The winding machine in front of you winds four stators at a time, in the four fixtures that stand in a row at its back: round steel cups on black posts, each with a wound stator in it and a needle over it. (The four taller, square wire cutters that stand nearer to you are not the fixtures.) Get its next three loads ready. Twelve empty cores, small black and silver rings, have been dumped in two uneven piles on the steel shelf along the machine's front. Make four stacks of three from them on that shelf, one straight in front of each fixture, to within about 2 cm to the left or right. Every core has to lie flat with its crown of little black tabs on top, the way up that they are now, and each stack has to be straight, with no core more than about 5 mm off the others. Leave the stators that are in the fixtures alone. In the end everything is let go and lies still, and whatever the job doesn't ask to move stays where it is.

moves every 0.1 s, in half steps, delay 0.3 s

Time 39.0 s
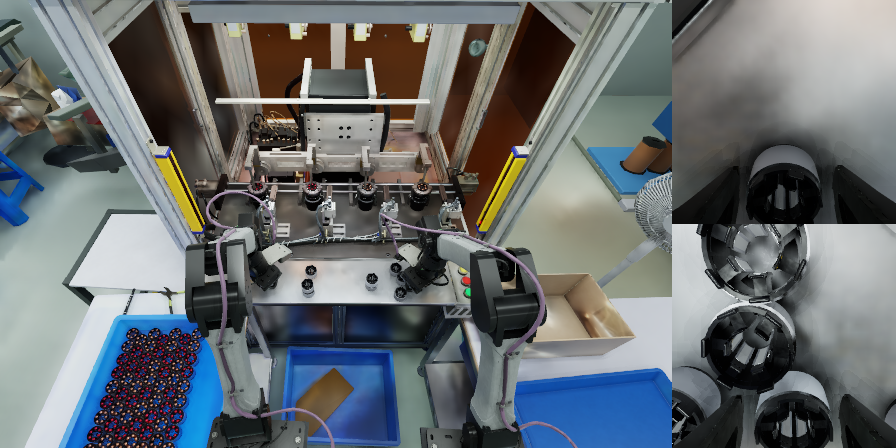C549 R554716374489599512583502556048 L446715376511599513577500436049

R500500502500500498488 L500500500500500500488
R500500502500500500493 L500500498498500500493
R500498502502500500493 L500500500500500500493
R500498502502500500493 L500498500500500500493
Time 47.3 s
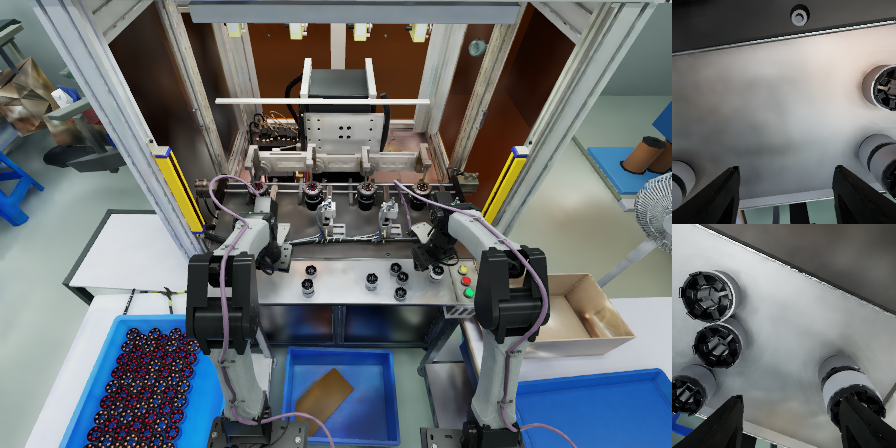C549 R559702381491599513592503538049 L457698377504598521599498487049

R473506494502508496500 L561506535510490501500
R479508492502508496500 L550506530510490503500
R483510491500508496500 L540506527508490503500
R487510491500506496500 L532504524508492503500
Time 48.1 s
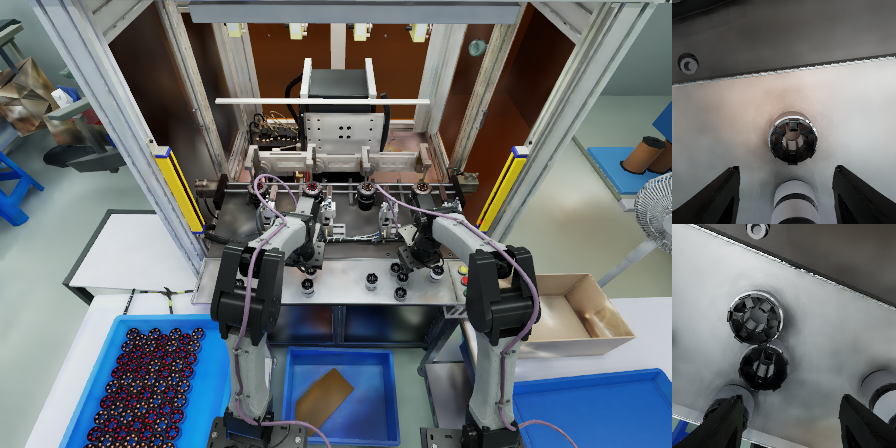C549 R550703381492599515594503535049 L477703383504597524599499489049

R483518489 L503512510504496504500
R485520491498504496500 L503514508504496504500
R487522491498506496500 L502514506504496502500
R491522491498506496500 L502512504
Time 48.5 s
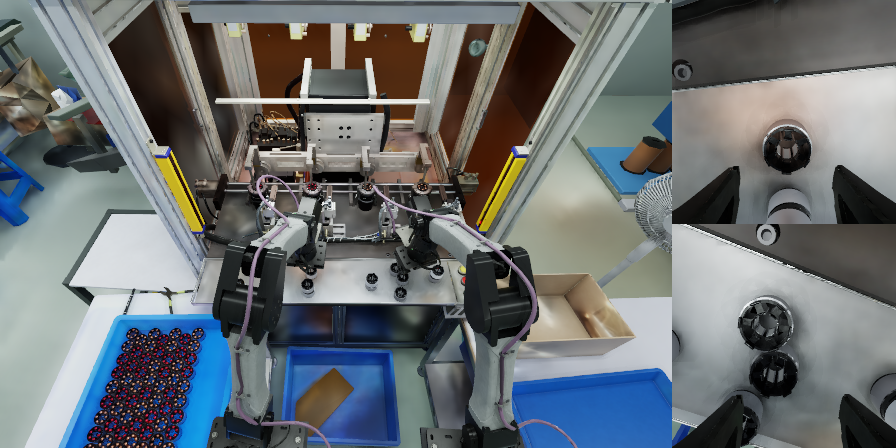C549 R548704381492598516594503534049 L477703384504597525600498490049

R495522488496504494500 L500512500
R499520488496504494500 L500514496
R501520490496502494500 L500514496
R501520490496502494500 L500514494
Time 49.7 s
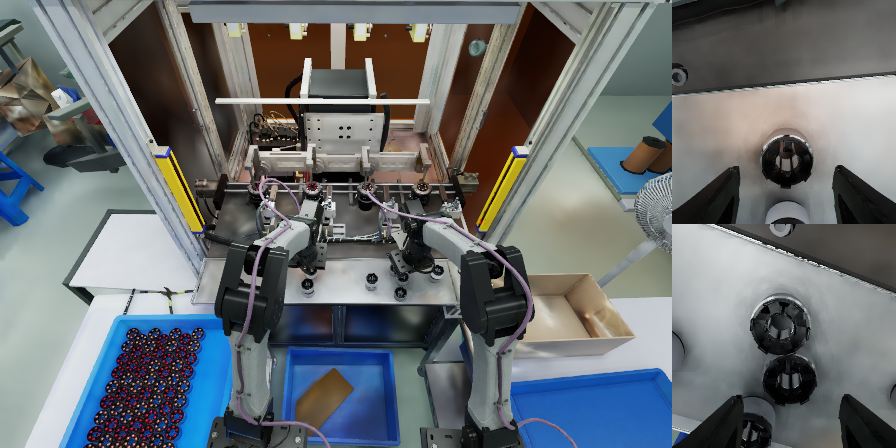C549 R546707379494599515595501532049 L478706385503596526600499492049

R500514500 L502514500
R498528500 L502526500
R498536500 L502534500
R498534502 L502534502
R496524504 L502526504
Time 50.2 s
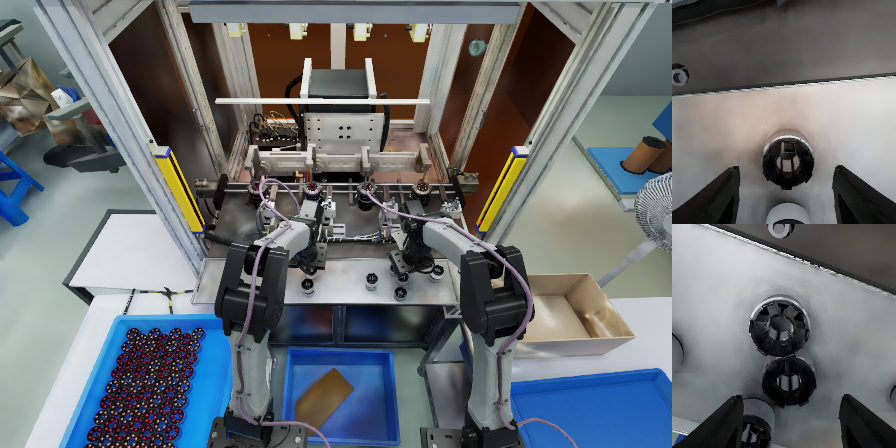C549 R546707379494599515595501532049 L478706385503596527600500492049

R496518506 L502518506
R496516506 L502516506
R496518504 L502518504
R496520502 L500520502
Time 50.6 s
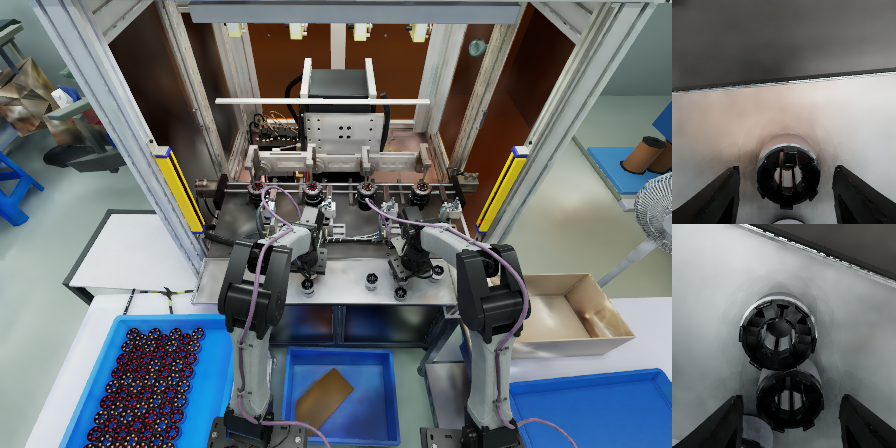C549 R546713379494599514595501532049 L478712384502597526600500492049

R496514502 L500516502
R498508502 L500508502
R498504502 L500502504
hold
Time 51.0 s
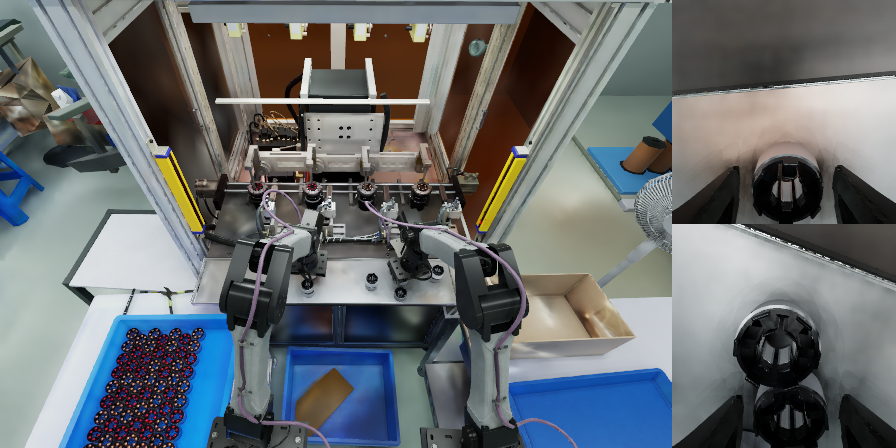C549 R546715379494599515595501532049 L478714384502596526600500492049

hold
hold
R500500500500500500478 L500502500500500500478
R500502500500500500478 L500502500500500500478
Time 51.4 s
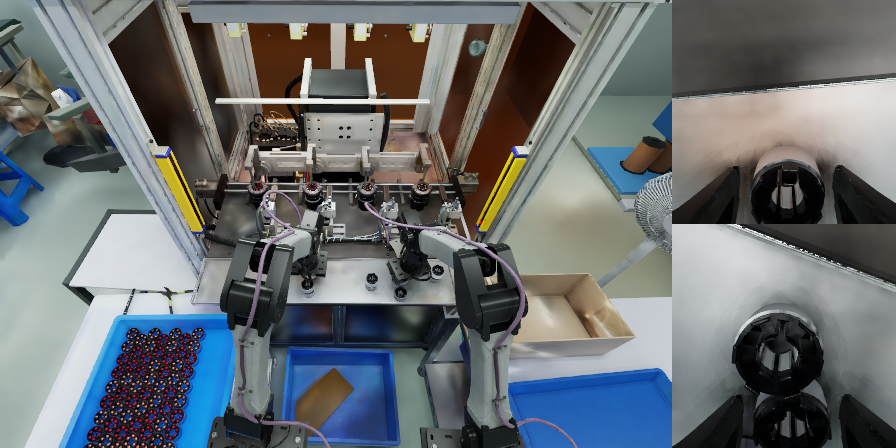C549 R546716379494599515595501532049 L478715384503596527600500492049

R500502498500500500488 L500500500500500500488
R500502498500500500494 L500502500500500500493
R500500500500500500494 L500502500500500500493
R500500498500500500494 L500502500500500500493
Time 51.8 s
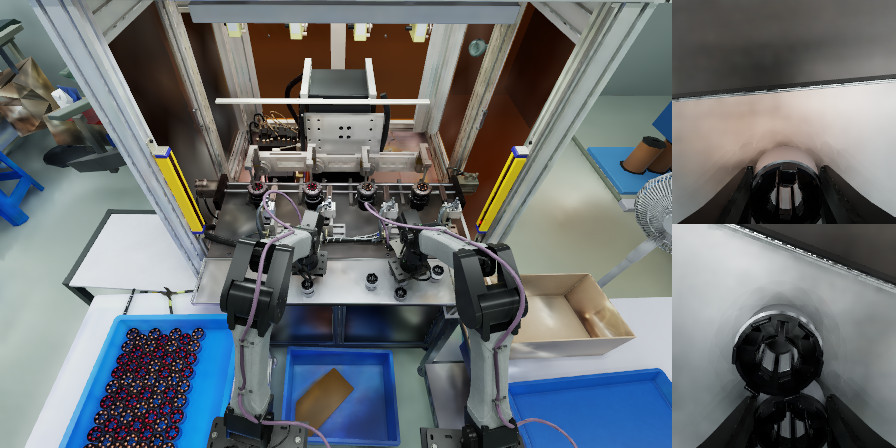C549 R546716380494599515595501532034 L478715385503596527600500492034

R500500498500500500504
hold
R502452496 L500470500
R503402490 L500440500
R518394497 L500410500500500500504
R529388506506496502500 L500382504502500500490
R525412510508496501500 L503392508506500500490
R533434508504494502500 L474406496508500499504
R537446507504494502500 L444432482
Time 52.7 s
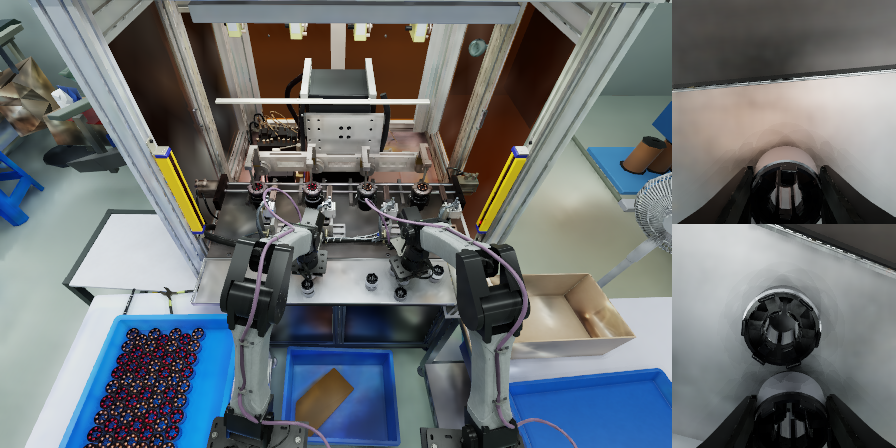C549 R546712378494599512595501532034 L478713384502597524600500492034

R537446511506494502500 L426444472
R537446513508494501500 L409452471504502500490
R535444515508492503500 L412454475504504498490
R533442517508492503500 L424456476506508498504
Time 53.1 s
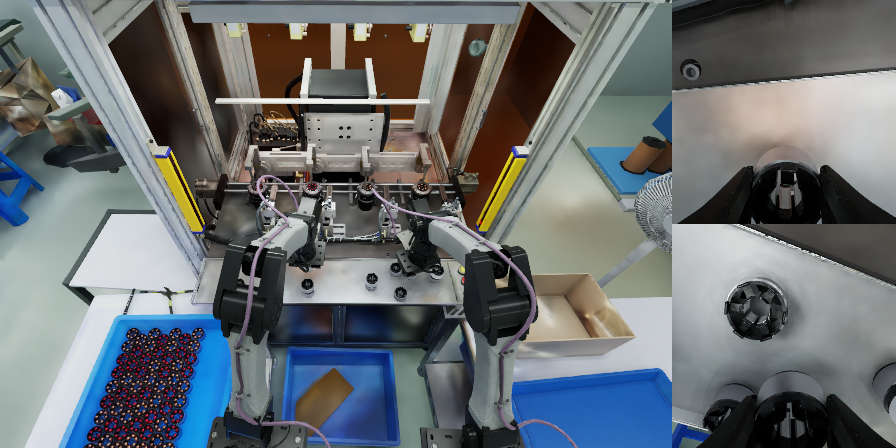C549 R551706378495599512595501532034 L474703383501597525600500493034

R535442517508492503500 L426458478506510496500
R537446515508492503500 L424460476508510495500
R535452511508490503500 L426460478508510495490
R537456511508490503500 L424462478508510497490
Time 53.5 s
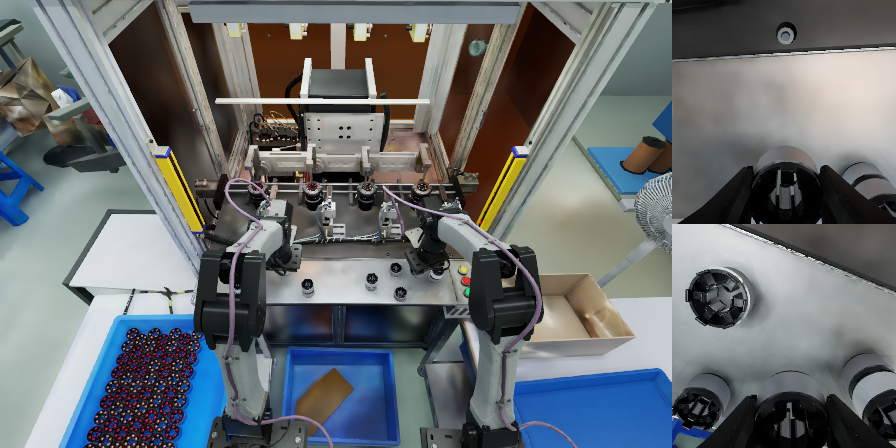C549 R557705379495599512594501534034 L459701379499597524600502496034

R537454515508490503500 L426462480508510497504
R535454515508492503500 L430466477508510497500
R533456515508492503500 L432468477508510497500
R531462512506492504500 L440468479508510497490
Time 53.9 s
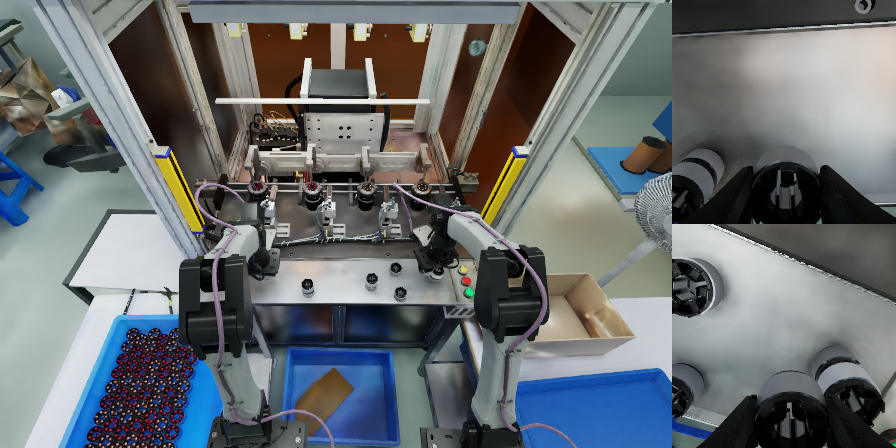C549 R562704380495599512593501535034 L445701375500597523600501496034

R527464510506492504500 L451468484510510497490
R523466510506492504500 L461468487510510497504
R519468511504494504500 L471468490510510497500
R511470509504494504500 L484466495510508497500
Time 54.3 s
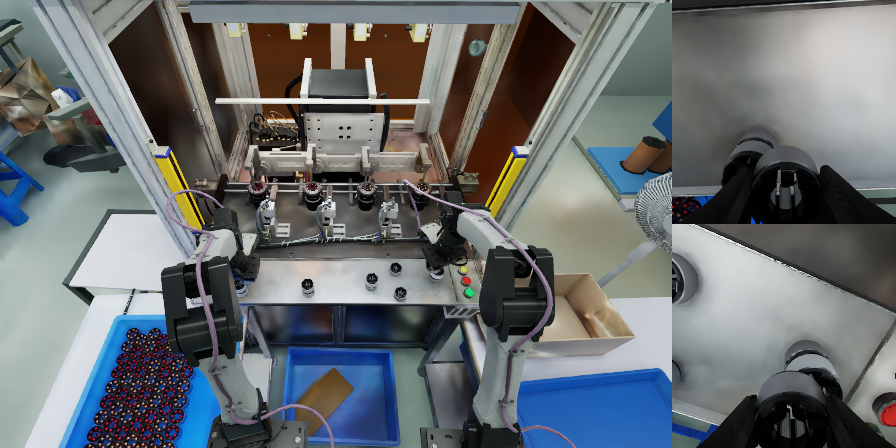C549 R568702381494599513593501537034 L433701371500597523600501496034

R507480510504496504500 L494474498510508497490
R504492506504496504500 L502480502510506497490
R502498506 L504484502510506497504
R502504504 L502486506510504497500
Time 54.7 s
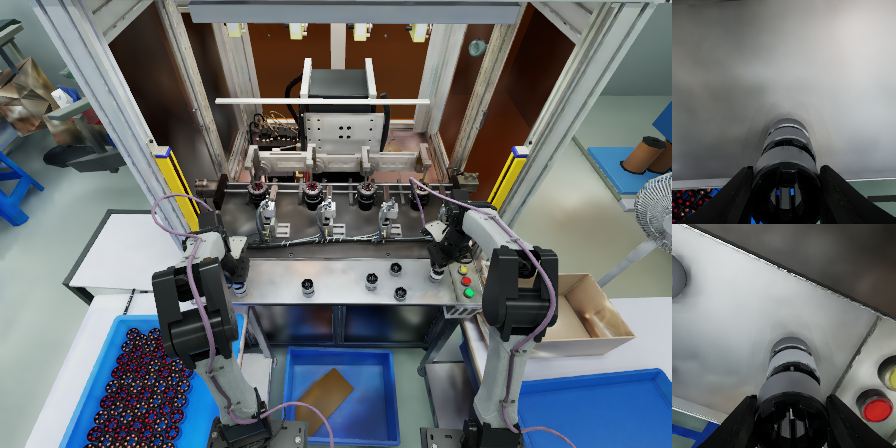C549 R570701382494599514592500538034 L428701370500597523600501494034

R504506504 L501488510510504497500
R504508506 L501492508510504497490
R504506506 L500492504508504497490
R504502506 L500492502506502498504
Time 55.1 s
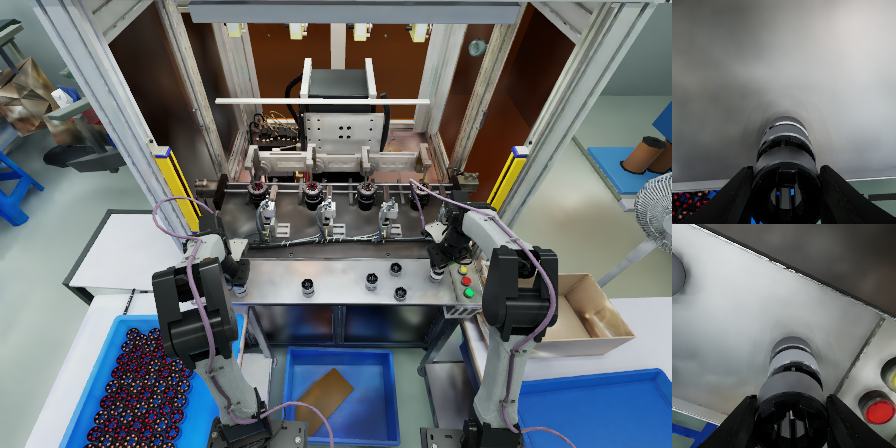C549 R570702382494599513592501539034 L428703369501597523600500493034

R504496506 L500492498
R504494506 L500492498504502498490
R504494504 L500492498
R502494504 L500492498504502498504
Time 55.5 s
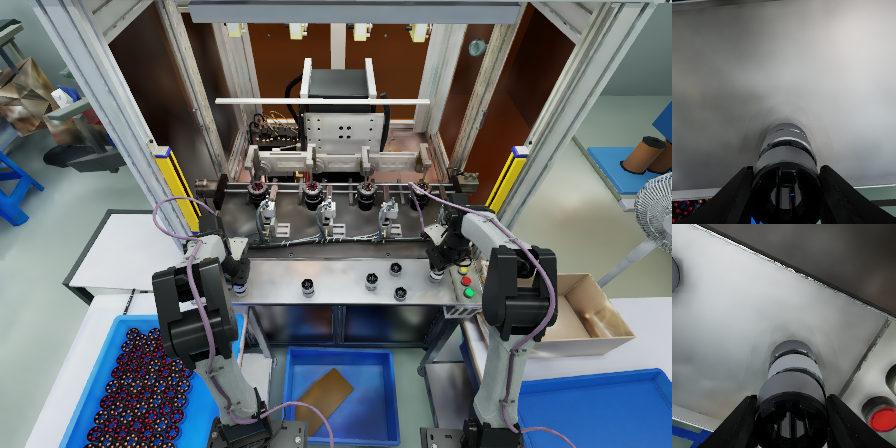C549 R570704382494599514592500539034 L428703370501597525600501493034

R500494504 L500492498
R498494504 L500492498
R498494504 L502492498502502500490
R500494504 L502492498
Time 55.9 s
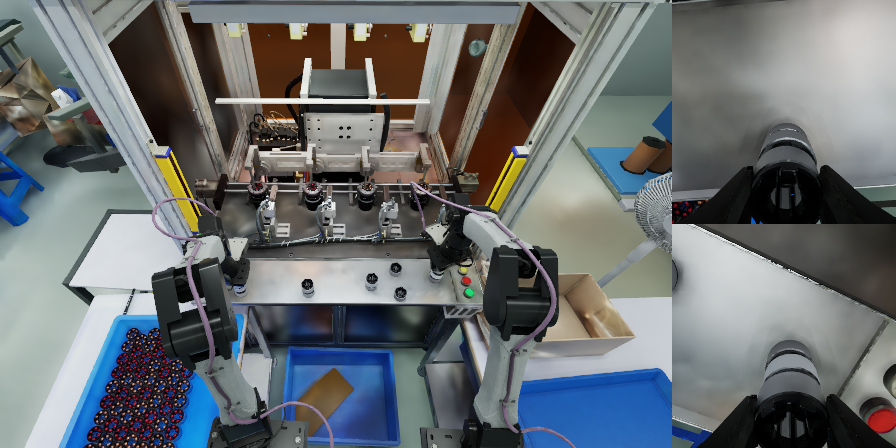C549 R570704382493599514592501540034 L428703370502597526600500492034

R500494504 L502492498500500500504
R500494504 L500492500
R500494504 L500492500500500500490
R500496502 L500492500
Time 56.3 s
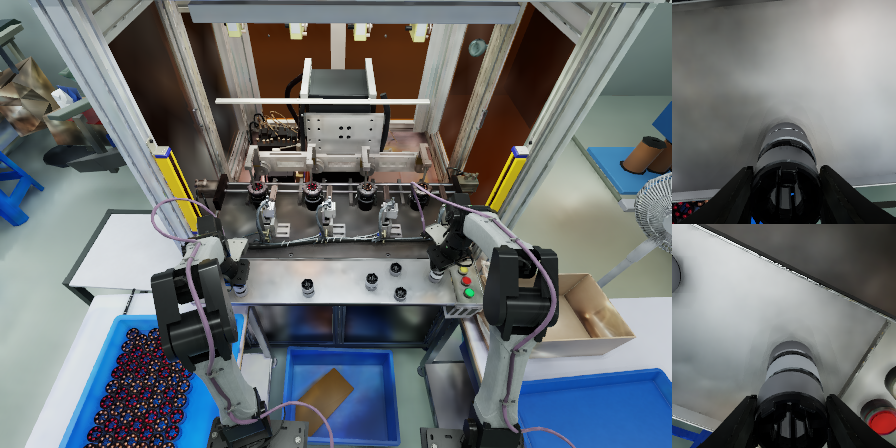C549 R570704382492599514592502540034 L428703370502596526600500492034

L500492502502500500504
L498494504
L498494506
L499496508502500500490
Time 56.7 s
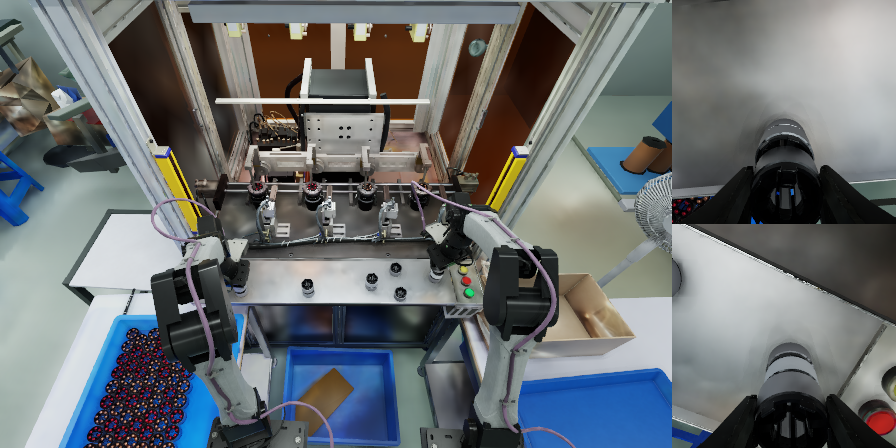C549 R570703382492599515592502540034 L428703369503597525600499491034

L498496506
L498496506502500500504
L498496506
L498496506502500502490
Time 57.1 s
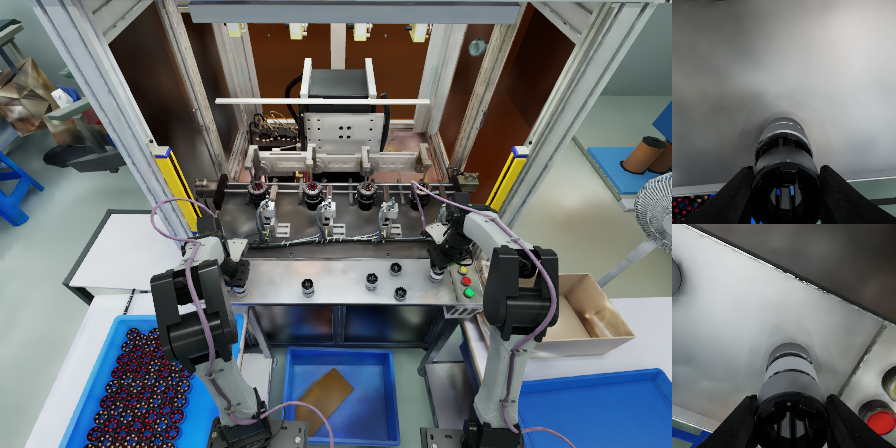C549 R570703382492599515592502540034 L428702369503597526600499491034

L498498506
L498498504502500500504
L498498504
hold
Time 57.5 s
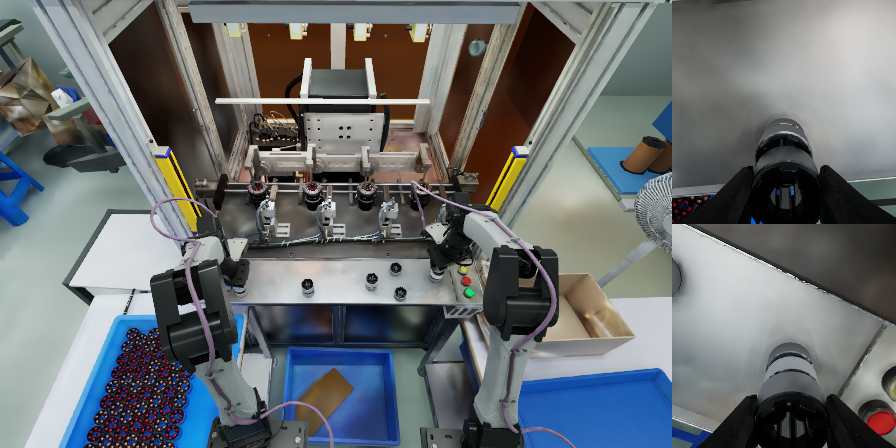C549 R570703382492599515592502540034 L428702369503597526600499491034

L498500502500500500490
hold
L500502502500500500504
hold
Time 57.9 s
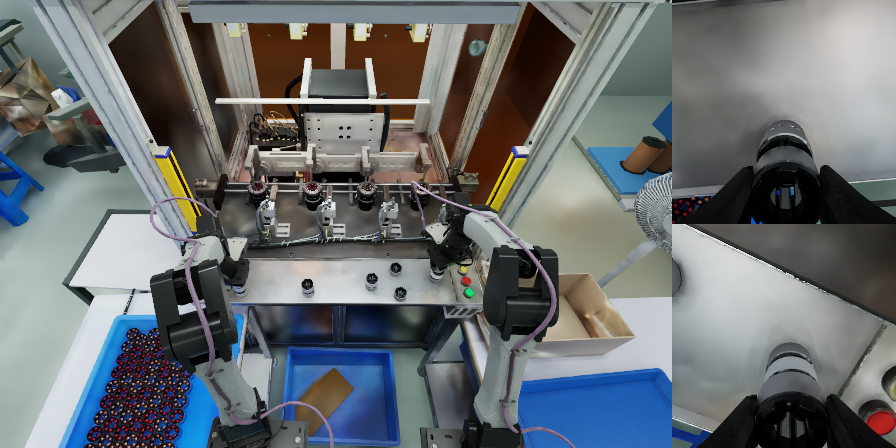C549 R570703382492599515592502540034 L428702369503596526600499491034

hold
R504500496 L500504498500500500490
R505500492
R505500492 L500504498500500500504
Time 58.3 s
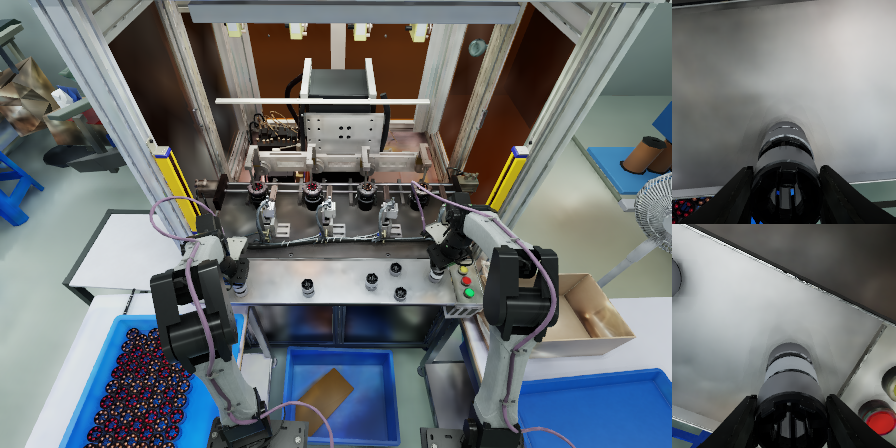C549 R570703382492599515592502540034 L428701370503596527600500491034

R505500492 L502504498
R505498492 L502504496
R503498492 L502504496498500500490
R503498492 L502504496
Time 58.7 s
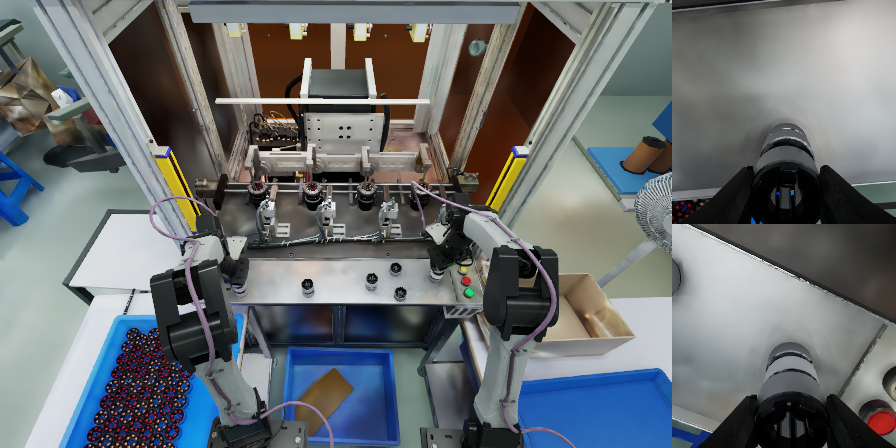C549 R570703382492599514592502540034 L428701370502596527600500491034

R503498492 L502504496498500500504
R504498494 L502504496
R504496498 L502504496498500500490
R502496500 L502504496
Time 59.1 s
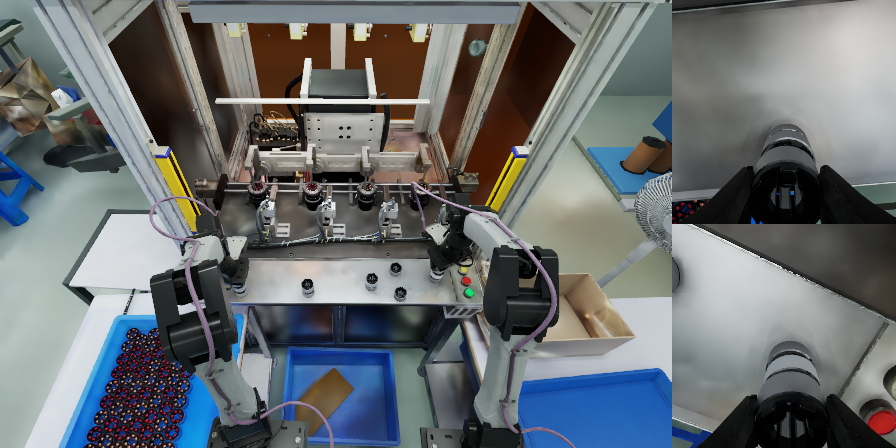C549 R570704382492599514592502540034 L428701370502596527600500491034

L502504496498500500504
hold
hold
L500500498498500500490
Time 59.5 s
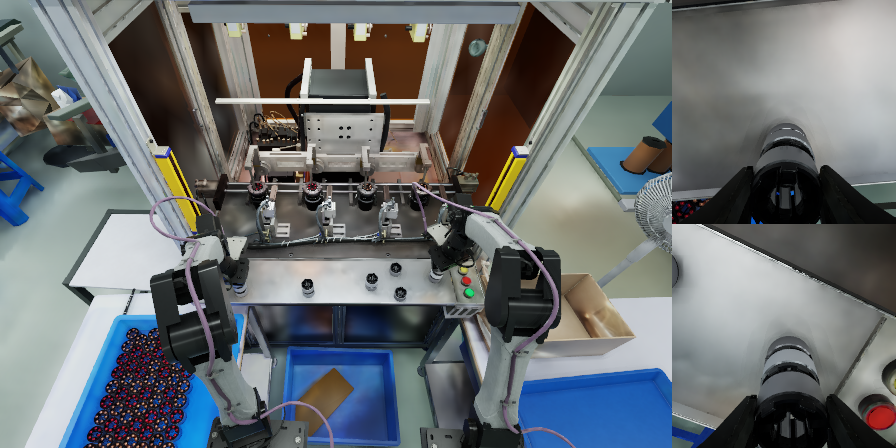C549 R571703381492599515592502540034 L428701370503596527600500491034

hold
R500500500498500500516 L500500498498500500516
R500500500498500500516 L500500498500500500516
R498500500500500500511 L500500500500500500512
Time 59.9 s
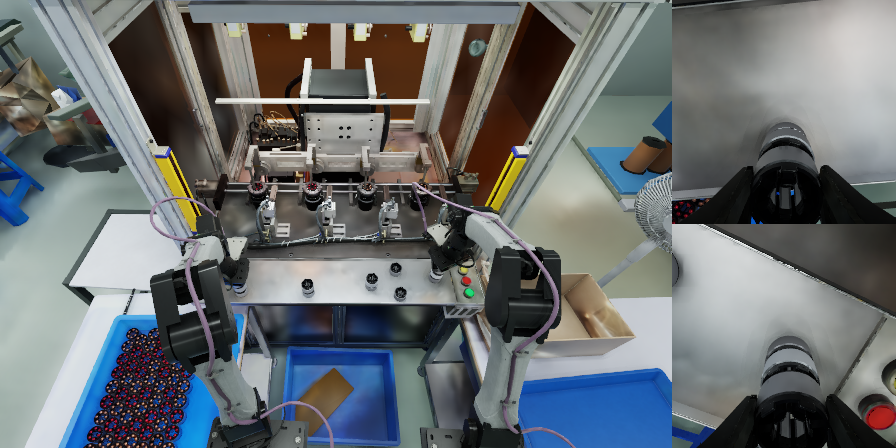C549 R571703381492599515592502540034 L428702370503596527600500491034

hold
hold
hold
hold
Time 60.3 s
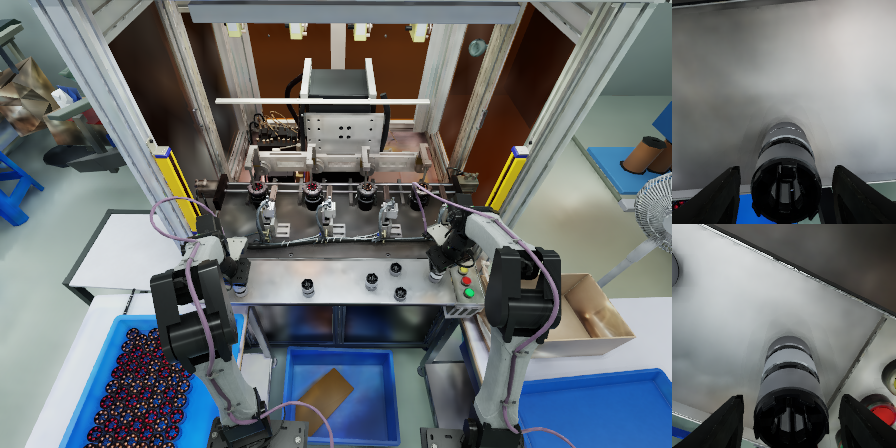C549 R571703381492599515592502540048 L428702370503596527600500491048

hold
R500452502506512502500 L500452500
R500402502510524503500 L500402500
R473414510516532503500 L502394494502498502500
R445448516516534503500 L505404486508496501500
R423504512510534503500 L511438463504494500500
R434536507502526504500 L509470467498494498500
R441544511502528504500 L511478467498492498500
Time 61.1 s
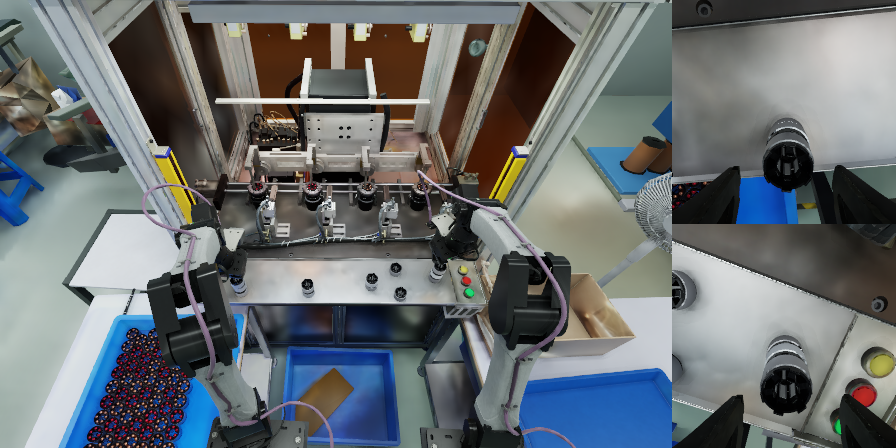C549 R570692383493597523595499532048 L428691371502596528600500491048

R442540523508532501500 L510476469500490498500
R438546525510534501500 L509470467504490498500
R443546520508526501500 L508470473504490500500
R455554518506526502500 L506474477504492498500
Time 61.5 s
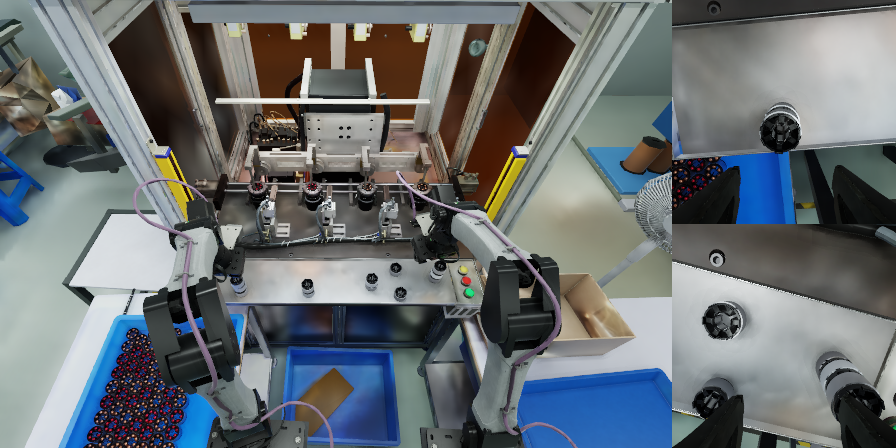C549 R558693383493596527598501522048 L429685366502596529600500493048

R471558518504524500500 L506480479502492498500
R477562516502524500500 L507484481502492498500
R479558512502520500500 L505484484502492498500
R479552508502516500500 L503484486502494500500
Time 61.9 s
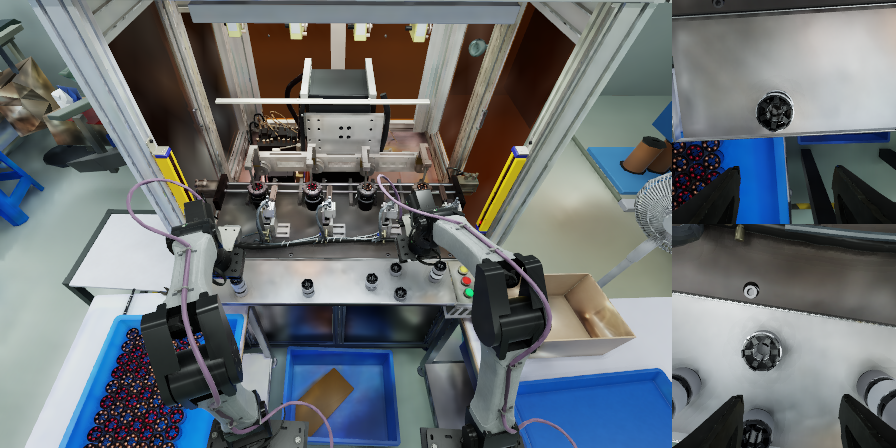C549 R548695386495594533599501512048 L430680363501595531600501496048

R483546507502514498500 L503486488502494500500
R487544509500512498500 L503488488
R488546507500512498500 L503490490
R488548505498512498500 L503490490
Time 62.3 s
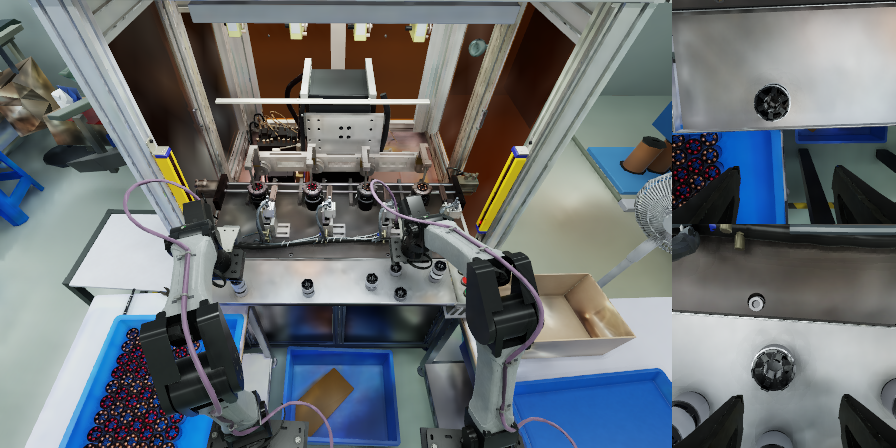C549 R545700387497593535600502505048 L431678361501595532600500497048

R488546503500510498500 L503490490502496500500
R492544503498508496500 L501492492
R496538500498506496500 L502492494
R500536500496506496500 L502494496
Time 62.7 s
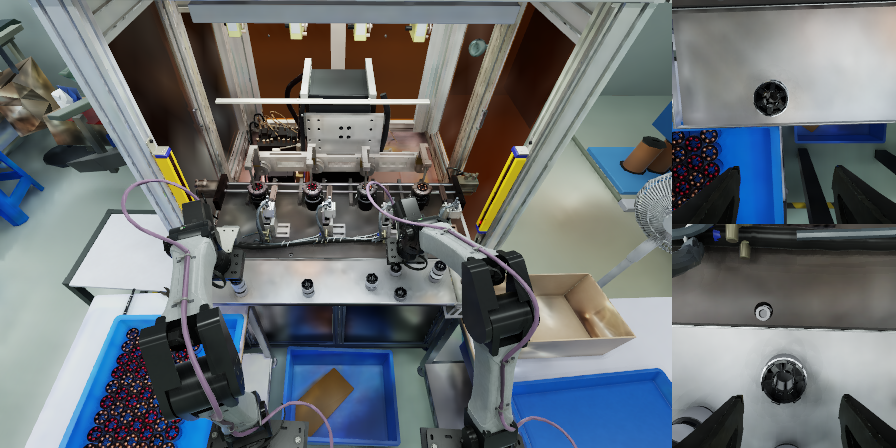C549 R543701388498593537600502501048 L431677360501595532600500498048

R500534500496506496500 L500496496
R500534500496504496500 L500496496
R500532500496504496500 L500496496
R500528498 L500496498
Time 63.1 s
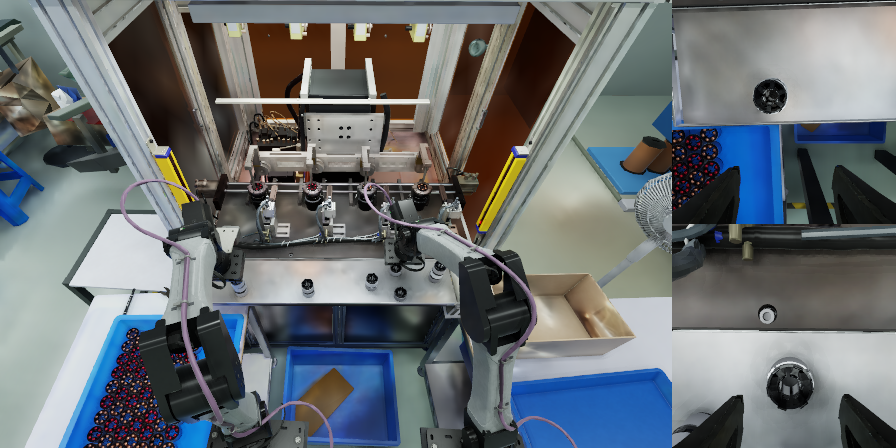C549 R542702388498593538600502499048 L432677359500595533600500498048

R500514500
hold
hold
hold
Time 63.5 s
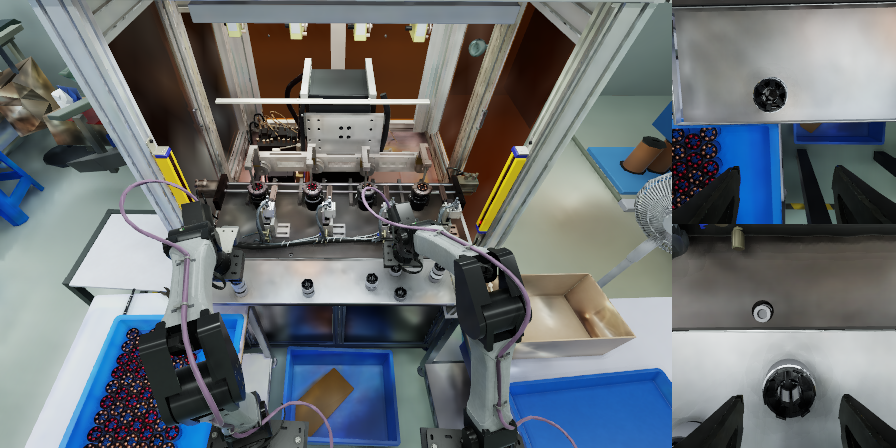C549 R542706388500593536600501498048 L432676359500594533600500499048

hold
R500502496
R500502496
hold
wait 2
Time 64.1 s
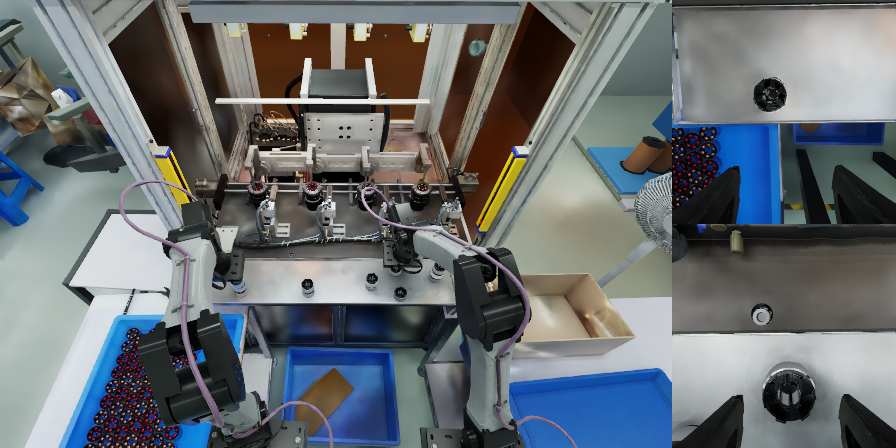C549 R542706388501593536600501497048 L432676359500594533600500500048

R500516500
R500528498
R498536498
R498532500
R496522506
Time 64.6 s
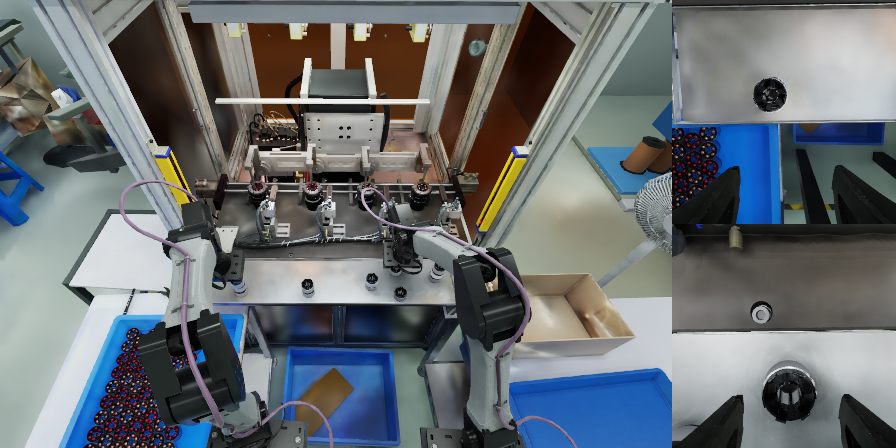C549 R542707388501593536600500497048 L432676359500594533600500500048

R497514508
R497514508
R496516506
R498518504
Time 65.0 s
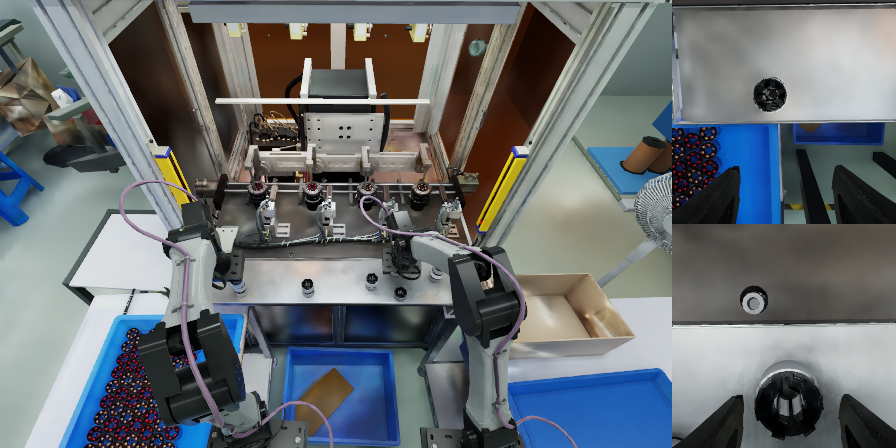C549 R542713387501594535600500497048 L432676359500594533600500500048

R498514504
R498506504
R498500506
R498498504
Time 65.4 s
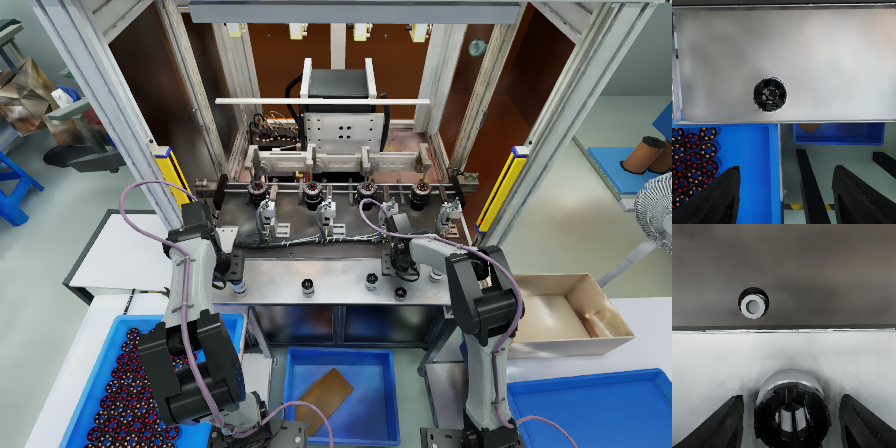C549 R542716387501594535600500498048 L432676359500594533600500500048

hold
hold
R500500502502500500478
R500500502502500500478
